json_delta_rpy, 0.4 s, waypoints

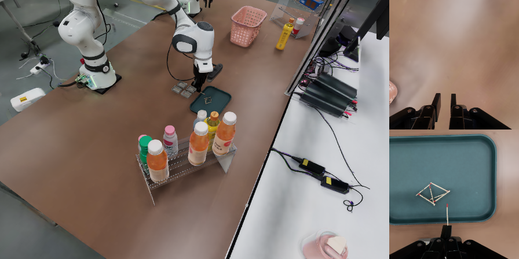R 536 -354 82, 0 0 -100, -6 -100 0, 0. L 320 124 292, 4 -7 -100, -80 -60 1, 18. Camera 888 -1139 884, -24 54 -81, 87 49 6

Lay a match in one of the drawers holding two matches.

{"right": {"position": {"x": -45.2, "y": 25.8, "z": -5.8}, "rotation": {"roll": 0.1, "pitch": 2.6, "yaw": 0.9}, "grip": 0.00}, "left": {"position": {"x": -0.1, "y": 0.1, "z": -0.1}, "grip": 0.20}}
